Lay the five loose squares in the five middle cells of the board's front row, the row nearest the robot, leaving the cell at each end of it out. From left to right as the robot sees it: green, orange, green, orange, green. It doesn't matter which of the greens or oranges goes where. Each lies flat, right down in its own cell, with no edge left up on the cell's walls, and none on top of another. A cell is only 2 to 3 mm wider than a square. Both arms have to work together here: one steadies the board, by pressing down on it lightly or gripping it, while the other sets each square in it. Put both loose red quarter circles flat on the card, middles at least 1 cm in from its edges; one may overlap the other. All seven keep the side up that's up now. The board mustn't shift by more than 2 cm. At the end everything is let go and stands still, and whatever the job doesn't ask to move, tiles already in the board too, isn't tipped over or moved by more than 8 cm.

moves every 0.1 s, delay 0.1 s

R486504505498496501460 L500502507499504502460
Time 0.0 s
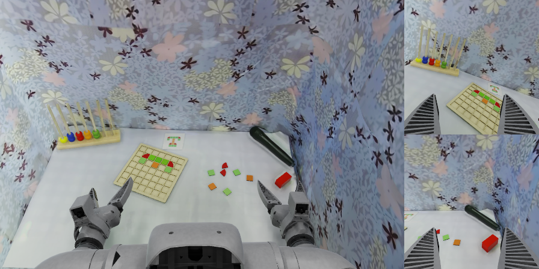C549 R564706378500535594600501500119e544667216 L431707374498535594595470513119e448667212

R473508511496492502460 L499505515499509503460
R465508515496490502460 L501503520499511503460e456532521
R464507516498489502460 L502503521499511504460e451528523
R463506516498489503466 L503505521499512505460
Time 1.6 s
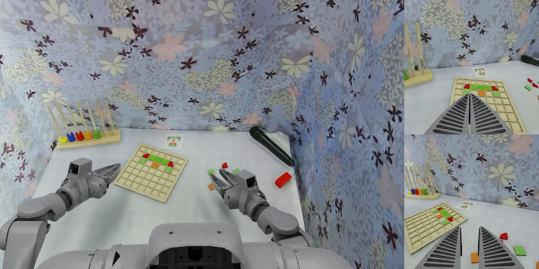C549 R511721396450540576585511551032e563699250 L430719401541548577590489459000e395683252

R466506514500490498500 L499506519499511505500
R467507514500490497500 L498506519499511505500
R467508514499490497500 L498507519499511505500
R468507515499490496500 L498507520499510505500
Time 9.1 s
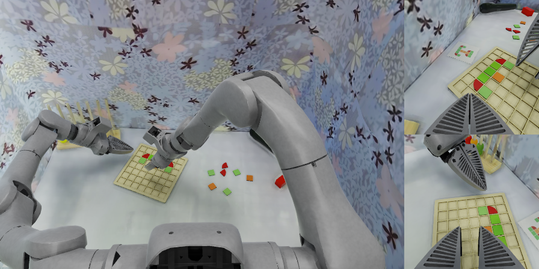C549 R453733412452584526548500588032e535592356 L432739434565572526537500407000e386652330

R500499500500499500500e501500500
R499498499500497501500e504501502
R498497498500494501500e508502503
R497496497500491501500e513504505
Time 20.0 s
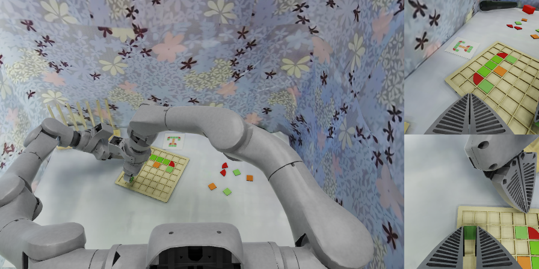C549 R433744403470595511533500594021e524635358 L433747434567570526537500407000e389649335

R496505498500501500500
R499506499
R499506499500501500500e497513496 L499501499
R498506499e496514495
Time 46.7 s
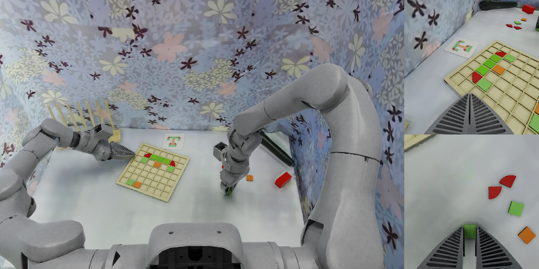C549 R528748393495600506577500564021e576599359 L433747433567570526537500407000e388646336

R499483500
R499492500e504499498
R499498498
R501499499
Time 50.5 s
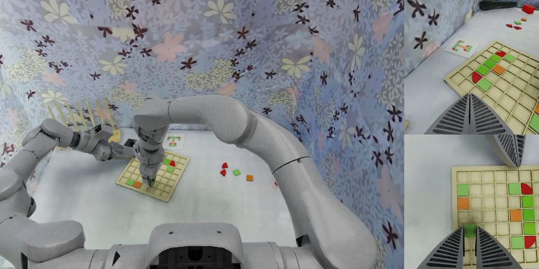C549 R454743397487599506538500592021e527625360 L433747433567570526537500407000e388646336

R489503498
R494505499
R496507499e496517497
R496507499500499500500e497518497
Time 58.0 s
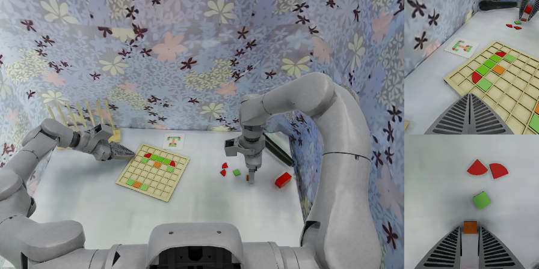C549 R552750409513599498512501599032e574608362 L433747433567570526537500407000e388646336

hold
hold
R499501501501500500481
R499501501501500500481
R499501500500500500490
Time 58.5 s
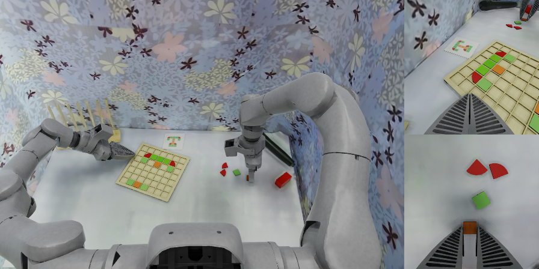C549 R552750409514599498512500599021e574608362 L433747433567570526537500407000e388646336

R499500500500500500493
R499500500500500500493
R499500500500500500493
R499496500
R500492500
R501483500
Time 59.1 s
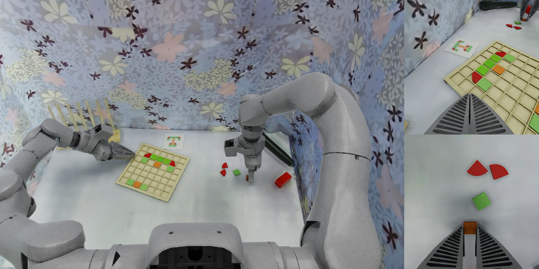C549 R552750409513599498512500599021e574607362 L433747433567570526537500407000e388646336

R501475501
R501482502
R501491502
R501497500
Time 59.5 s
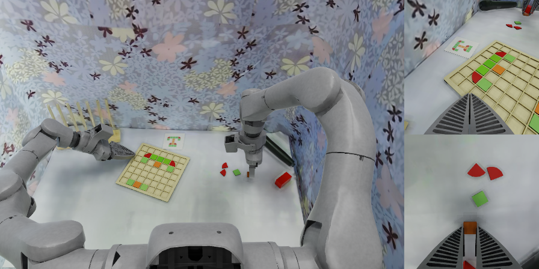C549 R552744409513599498512500599021e575603361 L433747433567570526537500407000e388646336

R501497500
R501497500
R501497500
hold
hold
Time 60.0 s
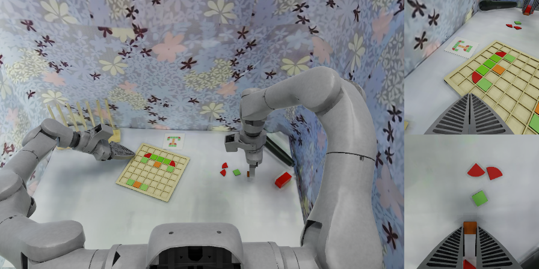C549 R552743409513599498512500599021e574603361 L433747433567570526537500407000e388646336

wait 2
R485498498500501501508
R470496496501502502500
R463496495501502502500
R466497494501502502500
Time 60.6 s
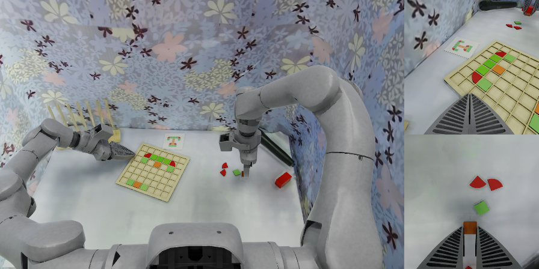C549 R543741408511599498514500599021e572603361 L433747433567570526537500407000e388646336

R464498495501502502500
R463500494500503502500
R474502495
R475502495500502502500
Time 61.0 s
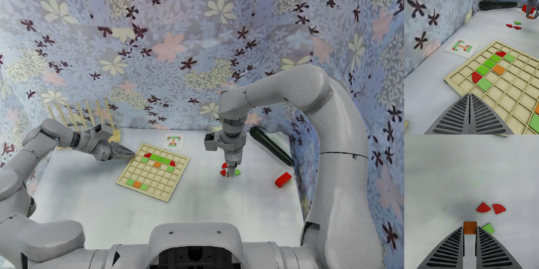C549 R530740406509600499517499598021e566603362 L433747433567570526537500407000e388646336

R468502494501502503500
R462502493501502503500
R475502494
R475503495500502501500
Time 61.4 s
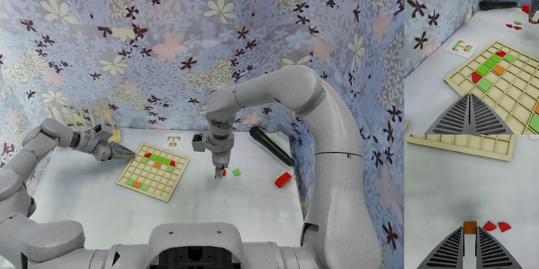C549 R518740404505600500520499598021e561605363 L433747433567570526537500407000e388646336

R467502494500503502500
R461503493500503503500
R475503495
R475503494500502502500
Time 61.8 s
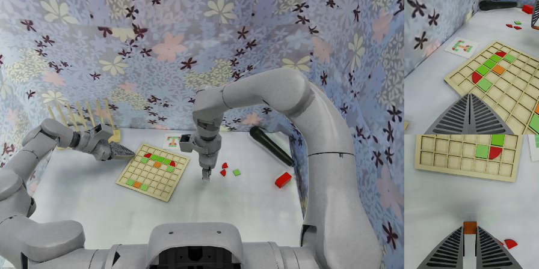C549 R506740402502600500523499597021e555607364 L433747433567570526537500407000e388646336

R467503493500503502500
R461504492500503503500
R474504494
R474504494500501502500
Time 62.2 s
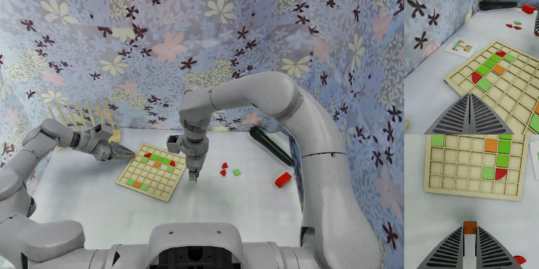C549 R495740400499600501527499596021e549610364 L433747433567570526537500407000e388646336

R467504493501502502500
R461504491500503503500
R474504493
R474505494500502502500
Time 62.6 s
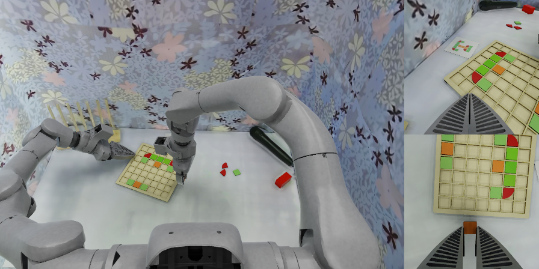C549 R483740399496600502530499596021e543613364 L433747433567570526537500407000e388646336

R467505493501502502500
R461506491500502503500
R473505492
R476507493500502501500e487520498
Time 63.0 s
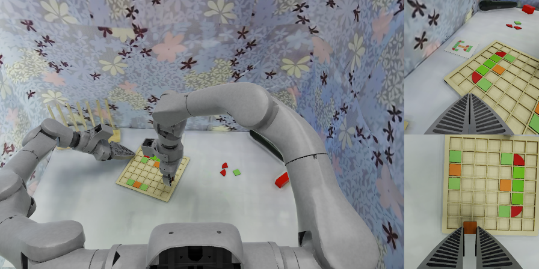C549 R472741397493600503532499595021e537617363 L433747433567570526537500407000e388646336

R474507494500503502500e487523498
R476510491
R481508493
R482506493500501501500
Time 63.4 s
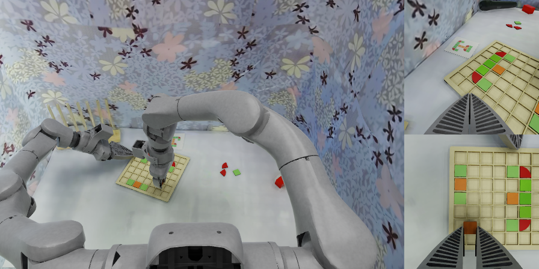C549 R463743396492600504535499594021e532623362 L433747433567570526537500407000e388646336

R487504493
R490505495
R491506496e497515499
R492507495499501501500e498516499
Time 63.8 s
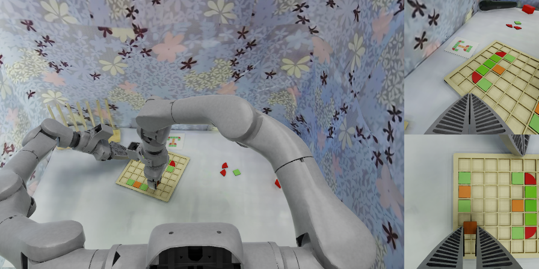C549 R459744395491599505535499594021e529625361 L433747433567570526537500407000e388646336

R496509496
R496507498
R494506497
R495506498
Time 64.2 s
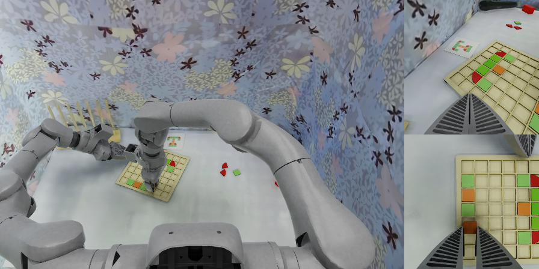C549 R457746394490599504536500593021e528629361 L433747433567570526537500407000e388646336

R497505498
R499503498
R500503498
R500503498e502506501
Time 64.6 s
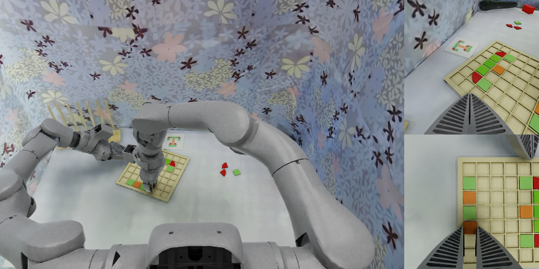C549 R456746394490599504536500593021e527630360 L433747433567570526537500407000e388646336

R500503498e503506501
R501503499
R500501501
hold
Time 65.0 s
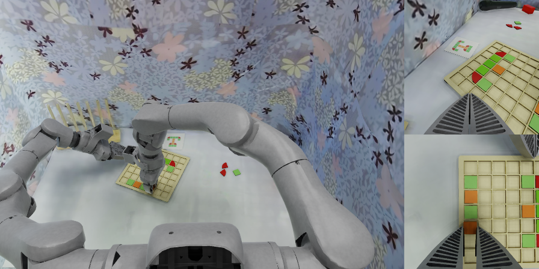C549 R456747393490599504536500593021e527632360 L433747433567570526537500407000e388646336

hold
hold
hold
hold
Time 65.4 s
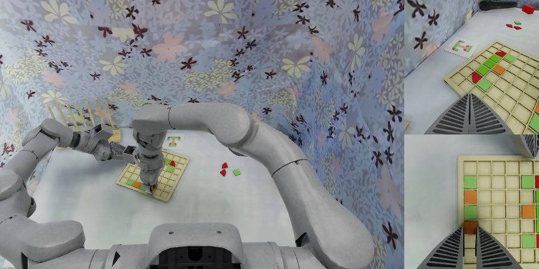C549 R456747393490599504536500593021e527632360 L433747433567570526537500407000e388646336

hold
R500500500500500501514
R500500500500500501512
R499499500500500500508
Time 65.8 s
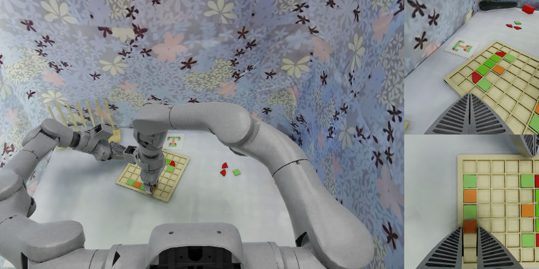C549 R457747393490599504536500593031e527632360 L433747433567570526537500407000e388646336

R497499500
R499500498
R501500499
R504491499
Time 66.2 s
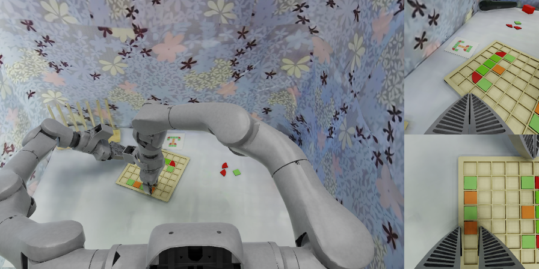C549 R456747393490599504536500593032e528631360 L433747433567570526537500407000e388646336

R507482498
R516474495
R525471493
R518480498
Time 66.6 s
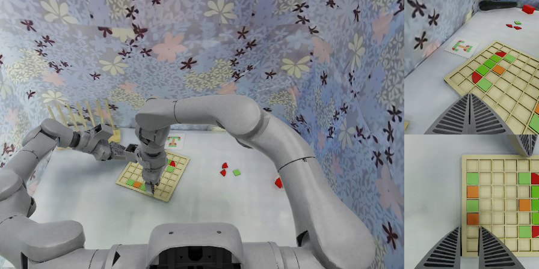C549 R460741390490599503536501593032e532627362 L433747433567570526537500407000e388646336

R506491503
R499497501
R498498501
R497497501
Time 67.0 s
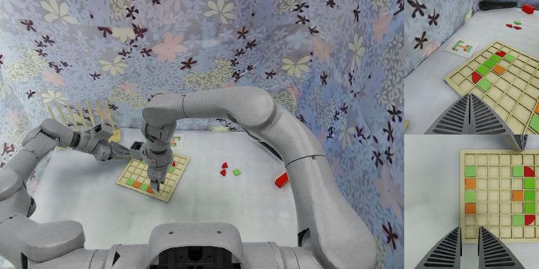C549 R464738390491600503536500593032e537623364 L433747433567570526537500407000e388646336

R497497501
R498498501
hold
hold
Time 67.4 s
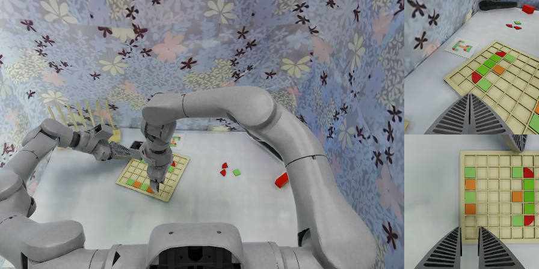C549 R463737391491599504536500593032e538622364 L433747433567570526537500407000e388646336

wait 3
R507502504500502500500e506498501
R529506514499507499500e517493503
R562512528499515497500e532486505
R587512538499523497500e545478504
R603509543500529497500e553474500
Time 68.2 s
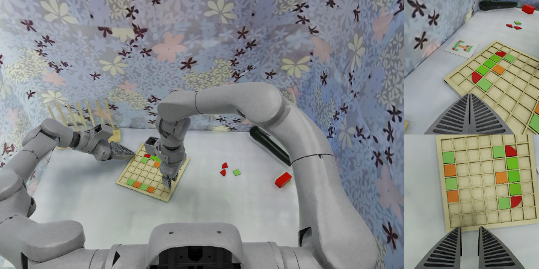C549 R484742399494600503554501584032e549617365 L433747433567570526537500407000e388646336

R611504542501532498500e556472495
R610501535501533500500e555472490
R600498526502532501500e550476486
R578496517502526501500e539482486
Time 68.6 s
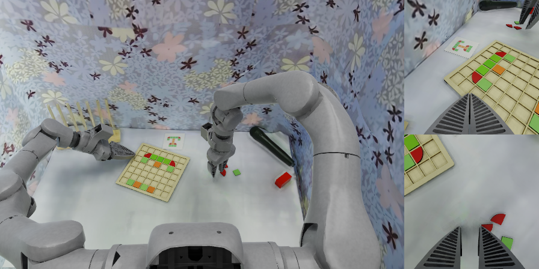C549 R526744413497600505586500552032e568608363 L433747433567570526537500407000e388646336

R549497509501516501500e524489490
R521498503501506500500e510495496
R505500499
R503501499
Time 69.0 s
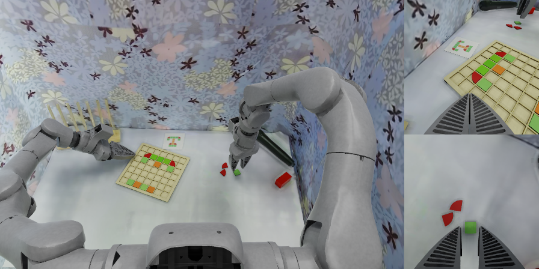C549 R538743416497600507592500540032e576604360 L433747433567570526537500407000e388646336

R503501499
R503501499
R502501499
R502501499
R502501499
R502501499
R502501499
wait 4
R500506498499501500500
R501512497
R500515497
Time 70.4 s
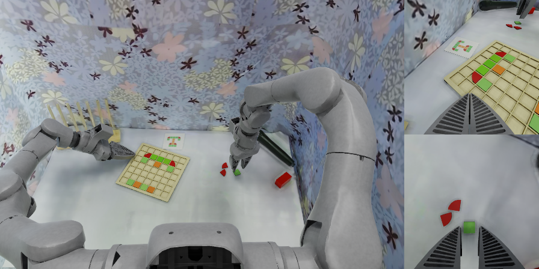C549 R539745415497600506592500539032e576605361 L433747433567570526537500407000e388646336

R499514499
R499511501e505511501
R500508501e505511501
R498506499
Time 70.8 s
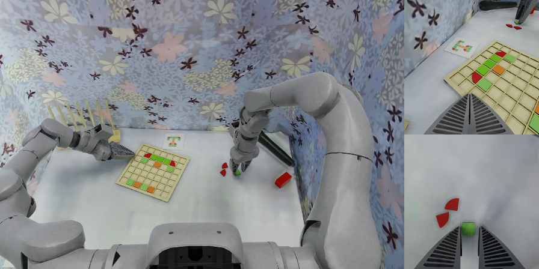C549 R539749416497600507592500538032e576608361 L433747433567570526537500407000e388646336

R499505498
R497502500
R497501501
R497501501
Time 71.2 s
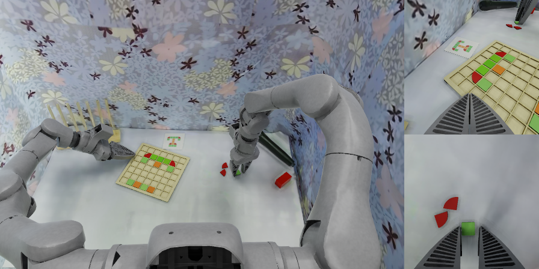C549 R539750415497600506592500538032e577610362 L433747433567570526537500407000e388646336

R497501501
R497501501501500500481
R497501501501500500481
R500500502501500500489
R500498502500500500493
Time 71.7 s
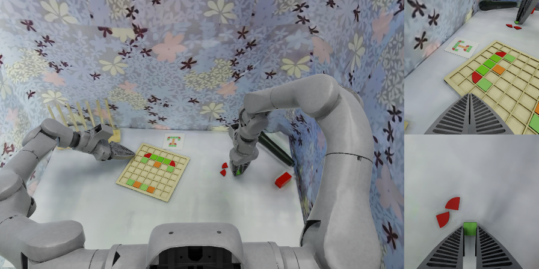C549 R539750415497600506592500538021e577610362 L433747433567570526537500407000e388646336

R499498502500500500493
R499498500500500500493
R498495499
R499491500
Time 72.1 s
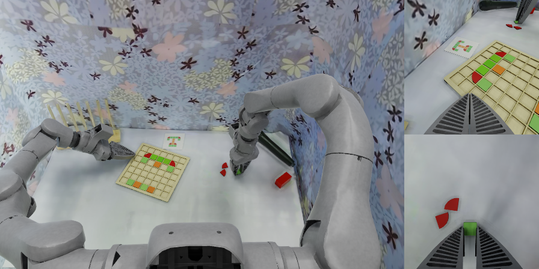C549 R539750415497600507592500538021e577609361 L433747433567570526537500407000e388646336

R499482500
R498476499
R498483500
R498492501
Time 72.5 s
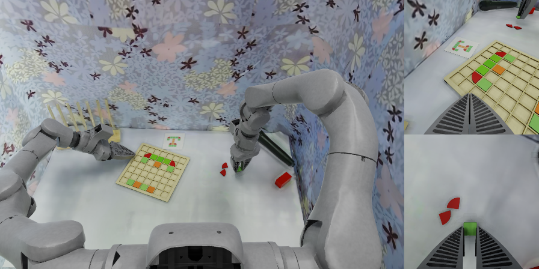C549 R539743415498600507592499538021e577606360 L433747433567570526537500407000e388646336

R498497499
R498498499
R497498500
R497498500
R498498500
R498499500
R498499500
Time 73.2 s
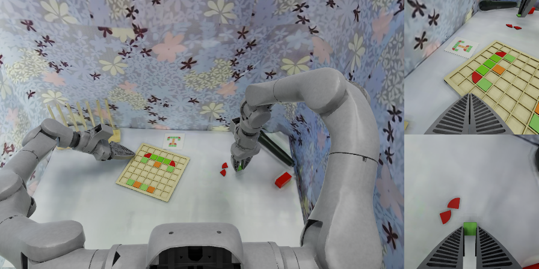C549 R539743415498600507592500538021e578605360 L433747433567570526537500407000e388646336

hold
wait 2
R485498496500496501508
R471496492501493501500
R469495491501492500500
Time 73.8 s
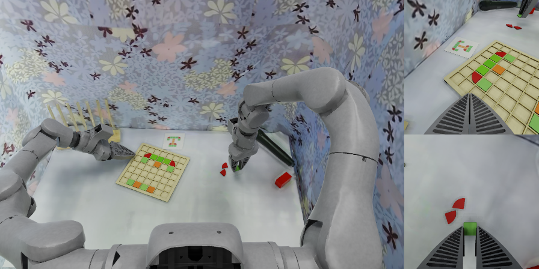C549 R535742414496600506591501541021e576604360 L433747433567570526537500407000e388646336

R470496494501491500500
R466498493501489500500
R465499491501488500500
R479501494501492500500
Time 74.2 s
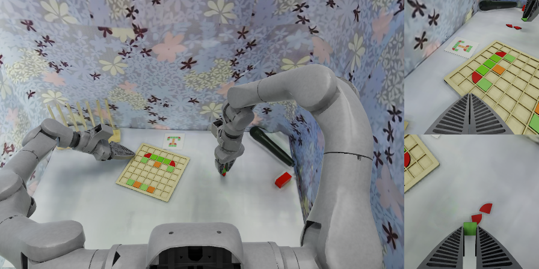C549 R520740409495600506584501554021e570603362 L433747433567570526537500407000e388646336

R479501494501492501500
R470500493502490501500
R463500491501489501500
R478501496501493500500
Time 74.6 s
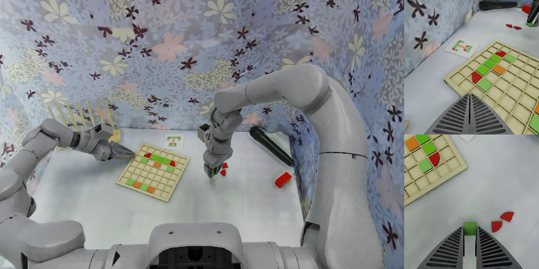C549 R509740406493599507577501564021e565602362 L433747433567570526537500407000e388646336

R479503494501492500500
R472504491501490500500
R464504488500488501500
R478504493500493500500
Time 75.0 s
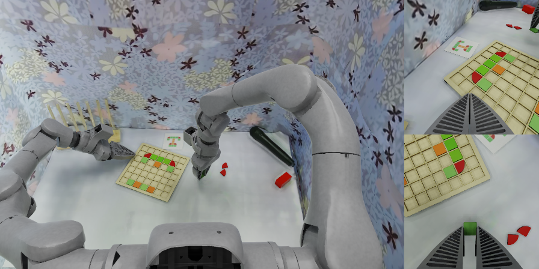C549 R498739403491599507569501573021e559603363 L433747433567570526537500407000e388646336

R480504492500493500500
R472504490500490500500
R465505488501488500500
R479505491500493500500
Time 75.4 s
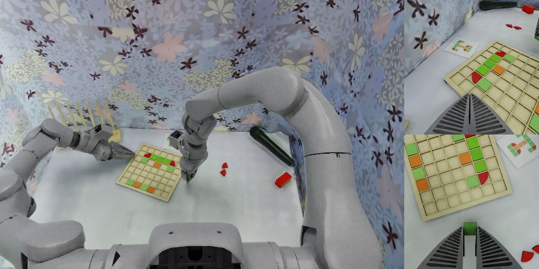C549 R487740400490599507559501580021e552605363 L433747433567570526537500407000e388646336

R479506491500493500500
R472506492501490500500
R465507487500488501500
R479506491500492500500
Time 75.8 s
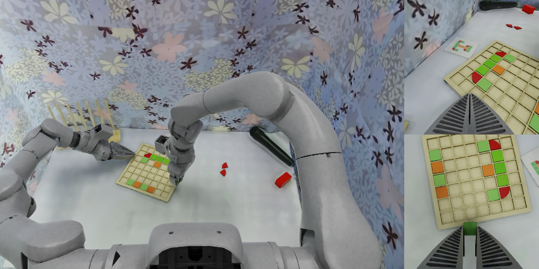C549 R476741396488599506549501587021e545607363 L433747433567570526537500407000e388646336

R483507492500494500500
R481508493500493500500
R479508492500493500500e490519502
R483507493500494500500e493519502
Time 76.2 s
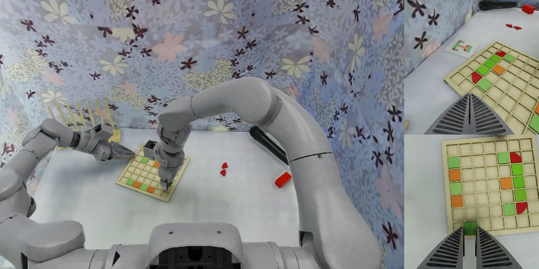C549 R468742393487599506541500591021e540610363 L433747433567570526537500407000e388646336

R490509494500496500500
R494506497500497500500
R494506497
R494507498e499515502
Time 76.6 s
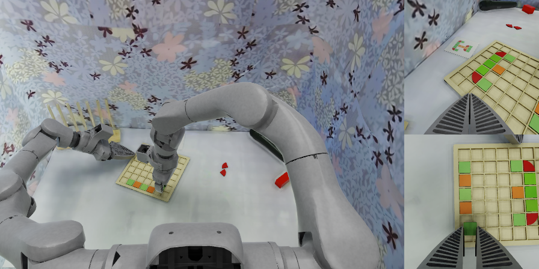C549 R465744392486599505538500592021e538615363 L433747433567570526537500407000e388646336

R495508497500498500500e500517502
R499509498
R499507499
R497506500500499499500
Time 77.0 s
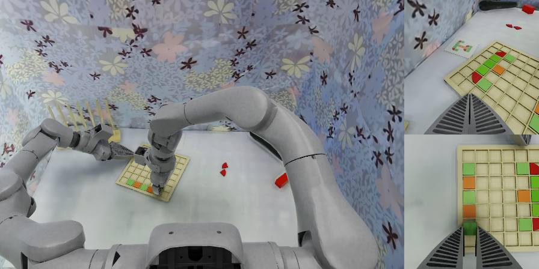C549 R463746391486599505537501593021e537619363 L433747433567570526537500407000e388646336

R497506499
R498505498e502511501
R500504499e505510502
R504504500
